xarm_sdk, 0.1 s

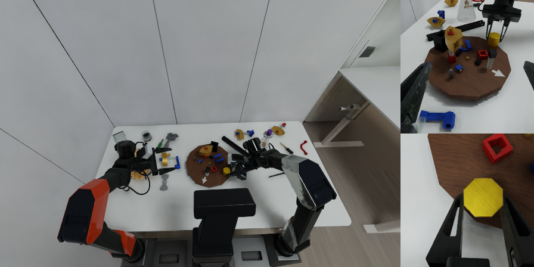R 289 -105 59, 6 72 -69, 100 -8 0, 33. L 298 150 186, 24 -95 -19, -97 -24 1, 91. Camera -75 21 831, 62 0 -79, -3 -100 -2
right.set_servo_cartesian([288.9, -104.9, 59.4, 179.6, -46.6, 85.6])
right.set_gripper_position(304)
left.set_servo_cartesian([298.1, 149.8, 186.1, 177.3, -79.2, -73.3])
left.set_gripper_position(844)

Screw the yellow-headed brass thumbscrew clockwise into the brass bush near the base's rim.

right.set_servo_cartesian([287.4, -102.6, 58.4, 178.4, -46.7, 77.0])
right.set_gripper_position(0)
left.set_servo_cartesian([298.1, 149.8, 186.0, 177.3, -79.2, -73.3])
left.set_gripper_position(850)
